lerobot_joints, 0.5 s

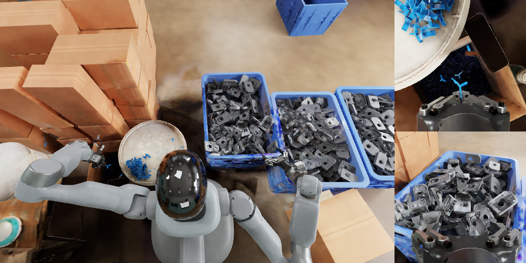R joints -132 51 112 122 52 -35 -51, 305 -459 547, 76 30 -58, 37 -93 1, 97. L joints 69 40 14 -103 -11 -26 31, 251 571 390, 0 -1 -100, -94 34 0, 2. Camera -47 -39 1570, 42 0 -91, 1 -100 0
{"right_j1.pos": -131.7, "right_j2.pos": 50.7, "right_j3.pos": 111.9, "right_j4.pos": 122.1, "right_j5.pos": 52.0, "right_j6.pos": -34.7, "right_j7.pos": -50.6, "right_grip.pos": 100, "left_j1.pos": 68.9, "left_j2.pos": 39.7, "left_j3.pos": 14.3, "left_j4.pos": -102.6, "left_j5.pos": -11.2, "left_j6.pos": -25.6, "left_j7.pos": 31.5, "left_grip.pos": 2}

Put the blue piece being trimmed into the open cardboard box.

{"right_j1.pos": -131.7, "right_j2.pos": 50.7, "right_j3.pos": 111.9, "right_j4.pos": 122.1, "right_j5.pos": 52.0, "right_j6.pos": -34.7, "right_j7.pos": -50.6, "right_grip.pos": 100, "left_j1.pos": 68.2, "left_j2.pos": 40.9, "left_j3.pos": 14.4, "left_j4.pos": -102.6, "left_j5.pos": -11.9, "left_j6.pos": -26.5, "left_j7.pos": 31.9, "left_grip.pos": 28}
